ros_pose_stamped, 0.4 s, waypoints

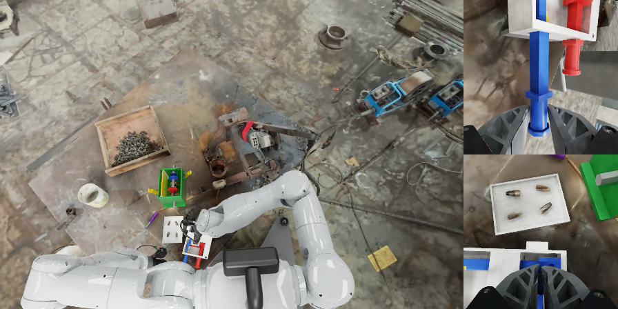R 220 200 71, 10 40 -91, 97 -24 -1, 5. L 39 259 47, -17 -68 -71, -17 -69 70, 16. Camera 51 39 1213, 41 -2 -91, -5 -100 -1
right_pose: {position: {x: 0.2200, y: 0.2000, z: 0.0707}, orientation: {x: -0.770, y: -0.601, z: -0.166, w: 0.133}}
right_gripper: {position: 0.0050}
left_pose: {position: {x: 0.0391, y: 0.2588, z: 0.0467}, orientation: {x: 0.918, y: -0.114, z: -0.044, w: 0.379}}
left_gripper: {position: 0.0159}

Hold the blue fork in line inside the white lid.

right_gripper: {position: 0.0000}
left_pose: {position: {x: 0.0029, y: 0.2666, z: 0.0475}, orientation: {x: 0.917, y: -0.113, z: -0.047, w: 0.381}}
left_gripper: {position: 0.0000}
